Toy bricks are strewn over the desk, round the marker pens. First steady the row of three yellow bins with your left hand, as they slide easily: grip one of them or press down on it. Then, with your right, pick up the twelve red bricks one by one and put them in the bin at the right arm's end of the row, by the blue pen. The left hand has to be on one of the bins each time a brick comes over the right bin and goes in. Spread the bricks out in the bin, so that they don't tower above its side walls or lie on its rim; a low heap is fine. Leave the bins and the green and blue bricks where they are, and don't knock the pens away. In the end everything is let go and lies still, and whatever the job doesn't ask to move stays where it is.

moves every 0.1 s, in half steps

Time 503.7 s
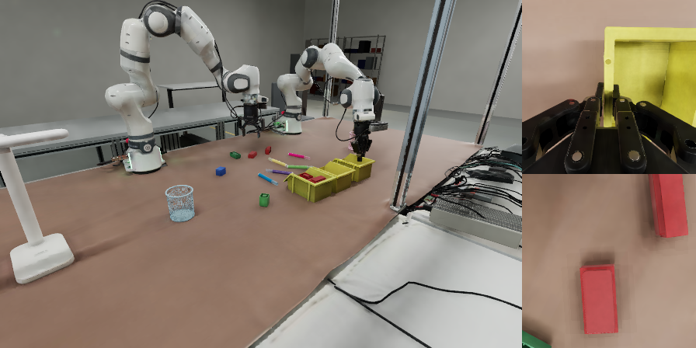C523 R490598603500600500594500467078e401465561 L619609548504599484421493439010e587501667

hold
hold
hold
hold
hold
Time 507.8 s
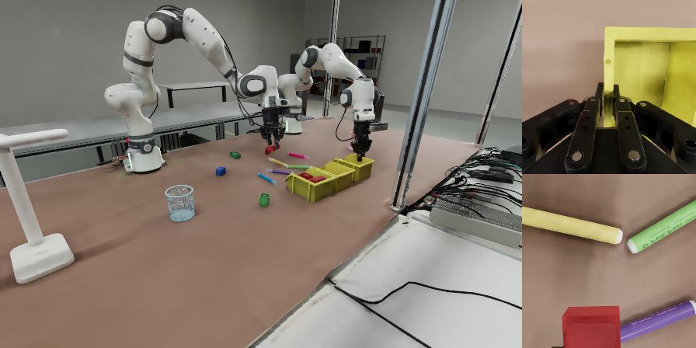C523 R519596555510599489580485442031e410472549 L619609548504599484421493439010e587501667

R583484347496520495490
R587492346494518496490
R588500343494518496490
R590504344494520496490
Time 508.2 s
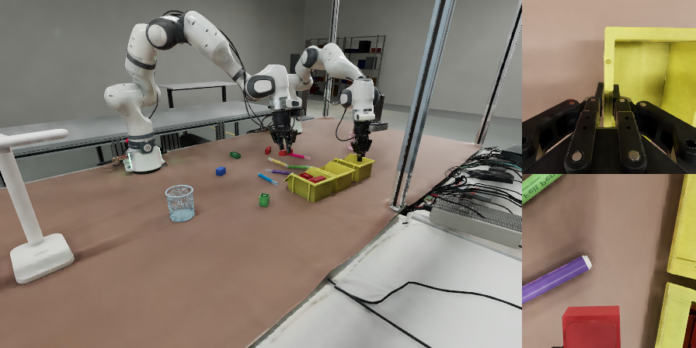C523 R531595532513598484572480433031e416478543 L619609548504599484421493439010e587501667

R588506351496520495490
R586504358496520495490
R579504373496516495490
R572500386496514495490
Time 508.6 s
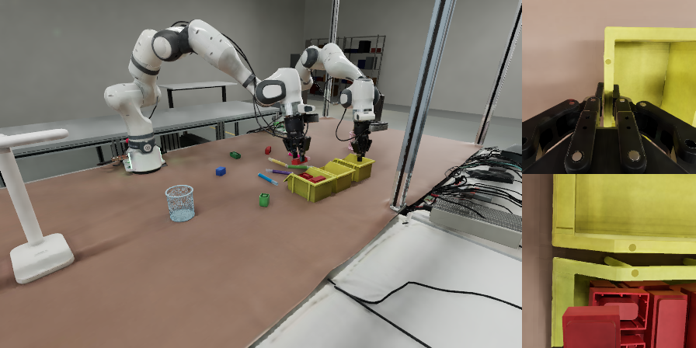C523 R543597510516597480563475426031e423487537 L619609548504599484421493439010e587501667

R561498404496512495490
R553496418499510496490
R536492448499506498490
R520490472
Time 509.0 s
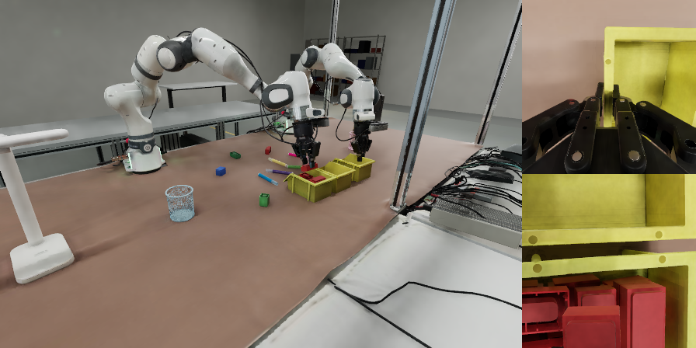C523 R550598499518596478557472423031e427495534 L619609548504599484421493439010e587501667

R510488491
R502486499
R498484501
R497486503
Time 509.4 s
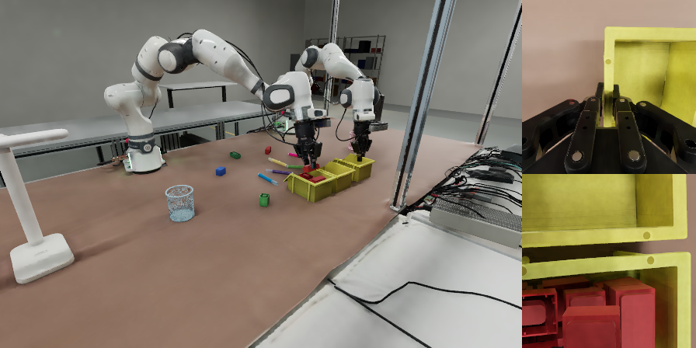C523 R551598497518596478557472423031e428497533 L619609548504599484421493439010e587501667

R497486503
R497490505
R497494505
R497496505
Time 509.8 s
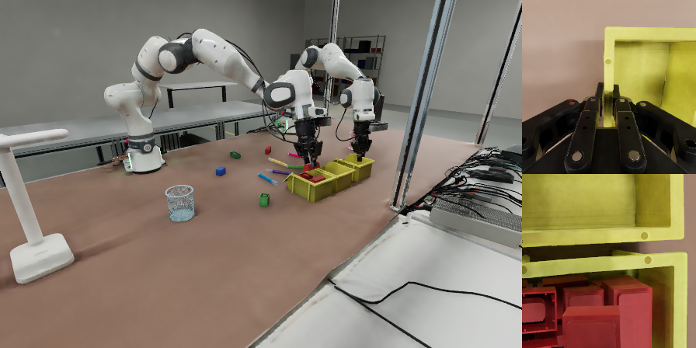C523 R551597497517596478558472423031e428496533 L619609548504599484421493439010e587501667

R497498503
R497498503
R497498503
R497498503
R497498503
R497500503
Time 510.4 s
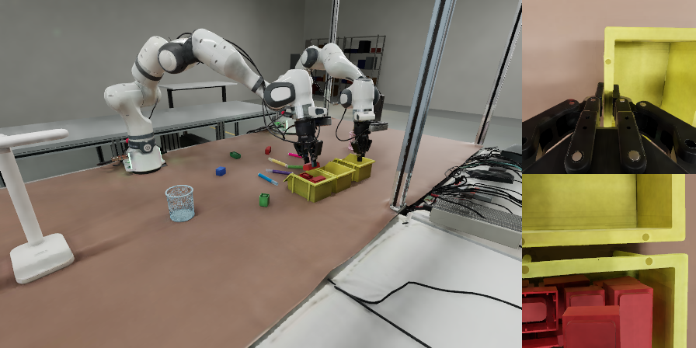C523 R551597498517596478558472423031e428496533 L619609548504599484421493439010e587501667

R497500503
hold
hold
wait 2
R503516497
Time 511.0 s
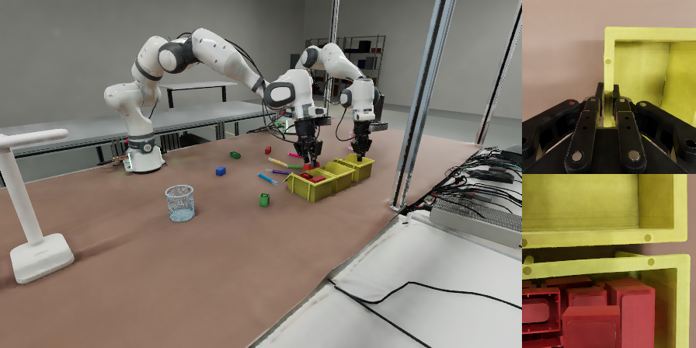C523 R551597498517596479558473423031e428496534 L619609548504599484421493439010e587501667

R511530494
R513540494
R516548493
R523546488
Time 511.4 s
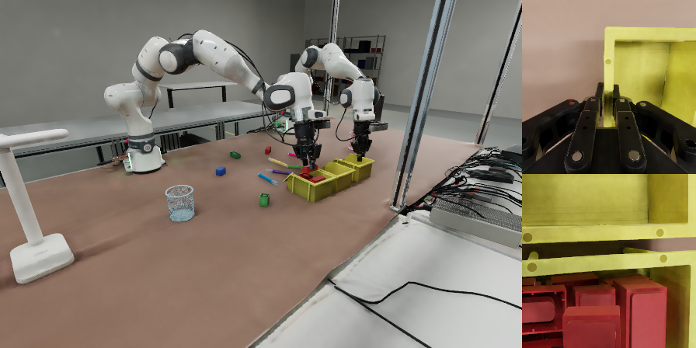C523 R550600498515597479559474423031e429497533 L619609548504599484421493439010e587501667

R530542482
R532532481
R532526483
R526518489498500494514
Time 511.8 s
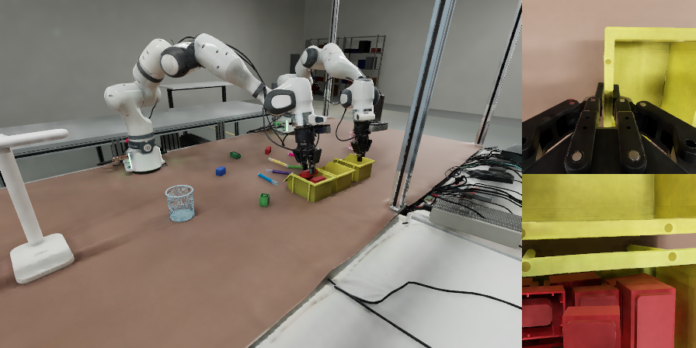C523 R550604497514597479558475423031e430500533 L619609548504599484421493439010e587501667

R521512493498500494509
R515504495496498495509
R511498496496500495500
R507474502496498495500
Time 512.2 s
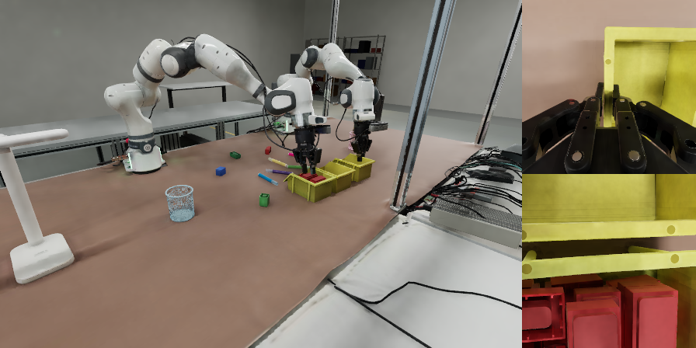C523 R550604498514597479559475423040e430500533 L619609548504599484421493439010e587501667

R502452508499496496500
R489436544500490500500
R472432581501484504500
R452454629503478510532
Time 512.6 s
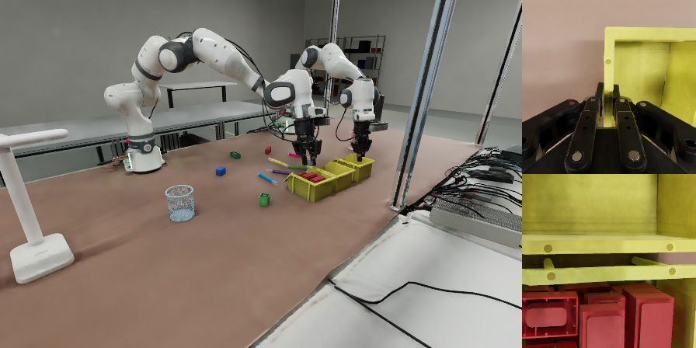C523 R550596504515597480562475426040e427494535 L619609548504599484421493439010e587501667

R438476659504476511532
R429496677504474513531
R426506680504472513518
R427508677506472511505
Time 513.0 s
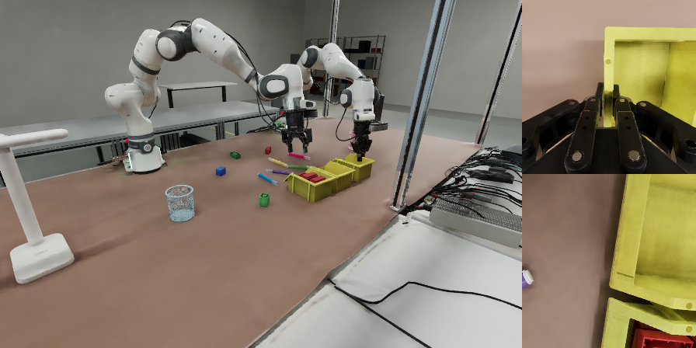C523 R541595531511598485574482435072e423485542 L619609548504599484421493439010e587501667

R430508672506474511500
R435506670507474508500
R439504669507472508500
R442504670506472506500
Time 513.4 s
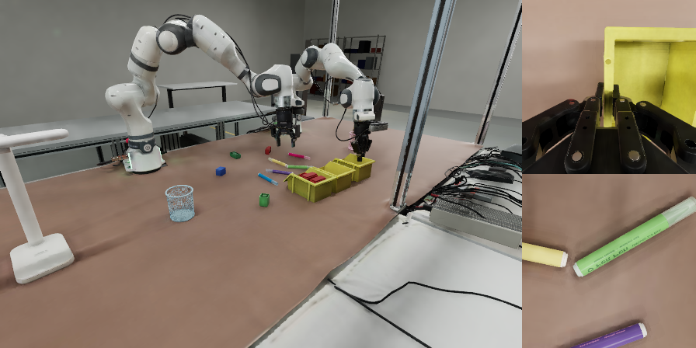C523 R531596558507599489583489446072e419480549 L619609548504599484421493439010e587501667

R442502670506472506500
R444502670506472506500
R444502672509472508500
R448500664508474506500
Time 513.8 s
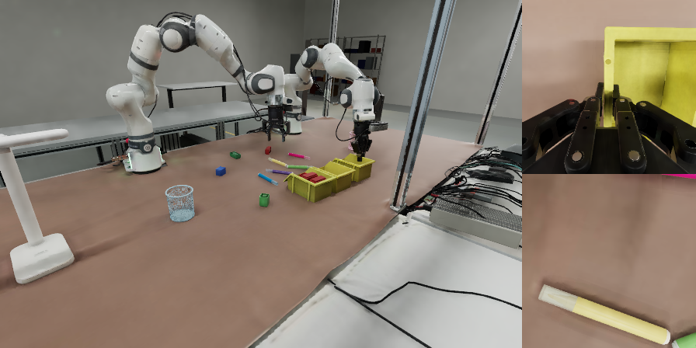C523 R521598586503600494591495459072e418477555 L619609548504599484421493439010e587501667

R453500658508474506500
R461498639508476504500
R466498627508478504500
R475500605508482504500
